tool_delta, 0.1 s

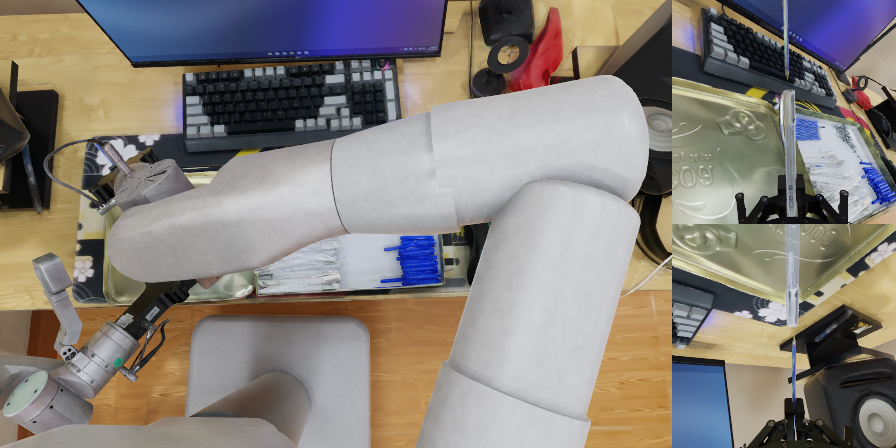R -293 573 211, -56 71 42, -71 -16 -69, 1. L -226 691 108, 53 33 78, 73 -65 -22, 8. Camera 768, -1 97 23, 100 1 0

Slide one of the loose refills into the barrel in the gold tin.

R512499499500500500499 L500500500500500500492
